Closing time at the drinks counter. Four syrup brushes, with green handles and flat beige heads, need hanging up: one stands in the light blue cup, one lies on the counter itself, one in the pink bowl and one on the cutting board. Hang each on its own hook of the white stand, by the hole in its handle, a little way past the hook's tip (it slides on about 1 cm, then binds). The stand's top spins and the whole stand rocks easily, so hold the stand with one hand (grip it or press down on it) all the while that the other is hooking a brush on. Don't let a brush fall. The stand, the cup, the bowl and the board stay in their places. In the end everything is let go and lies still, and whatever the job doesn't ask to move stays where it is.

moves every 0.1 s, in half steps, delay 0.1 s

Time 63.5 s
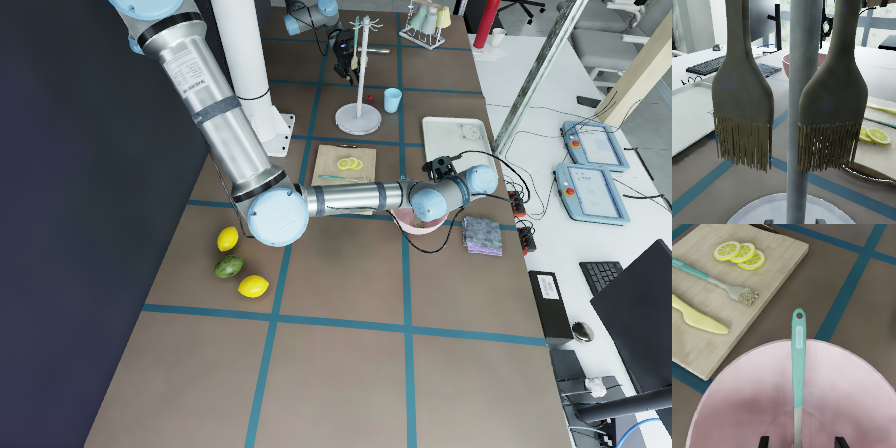C555 R570719427480585548593500538048 L523714581536547420409500459031

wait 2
R495512523
R479540568
R462566613
R454576626
R463560604
R474540572
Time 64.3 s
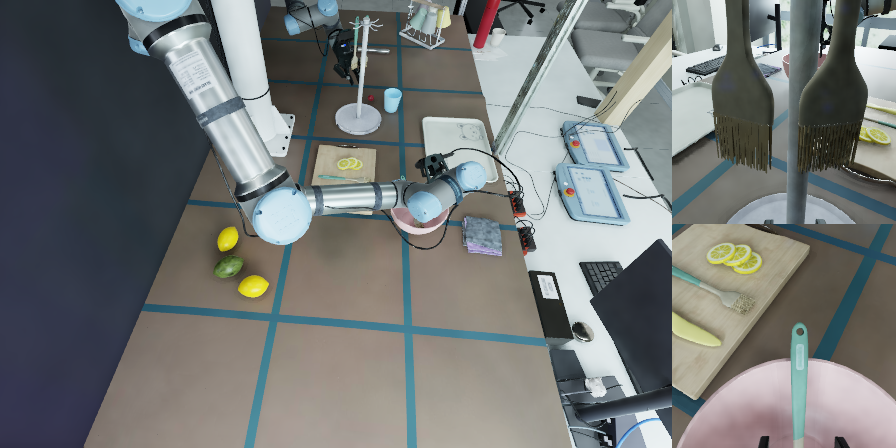C555 R566725437480585548593500537048 L523714581536547420409500459031

R486522542
R493510523
R497504510
hold
R501498496
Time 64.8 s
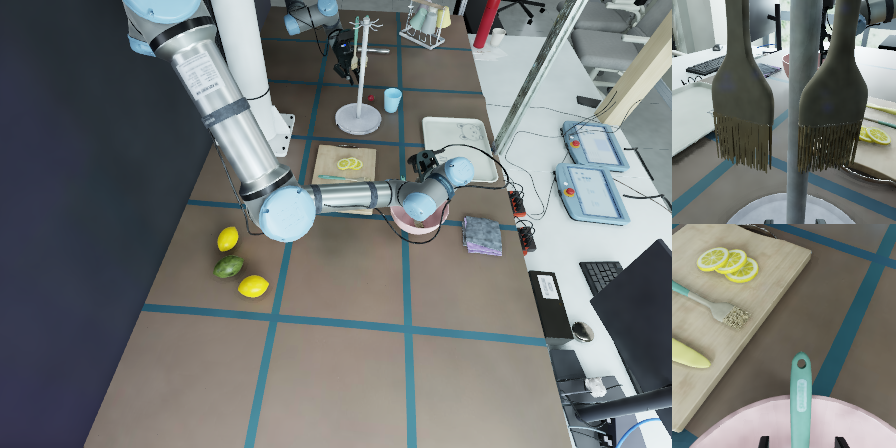C555 R563730444481585548593500538048 L523714581536547420409500459031

R503496493
R503496493
R503496493
R503496493
R501496496
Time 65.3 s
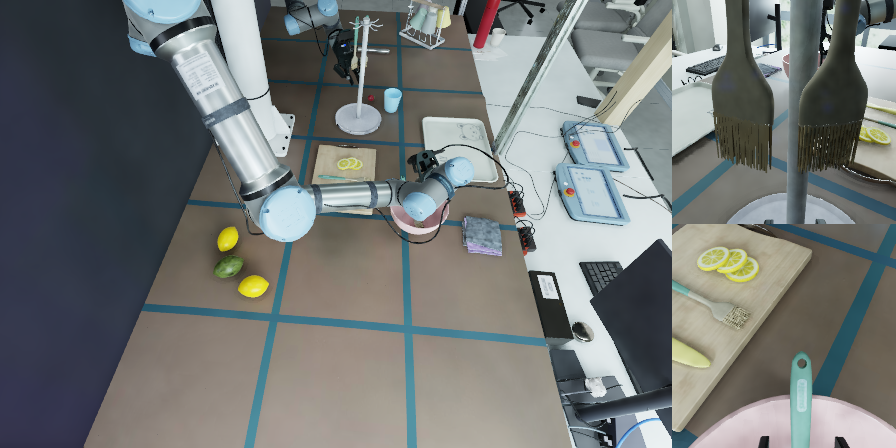C555 R563730444480585548593500538048 L523714581536547420409500459031

hold
hold
hold
hold
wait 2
R498506502500500500483 L505502489496500499517
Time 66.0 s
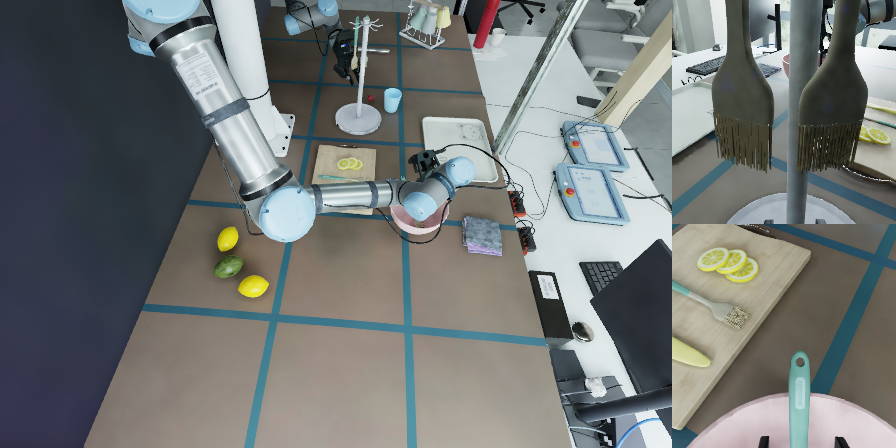C555 R564729444481585548593500538048 L523714581536547420409500459031

R498508502500500500483 L507506479493500497517
R497510505500498500483 L510508468489500495517
R497512505 L509510466489500494517
R499512504 L511510466489500494500
R499510504 L512510468489500494500
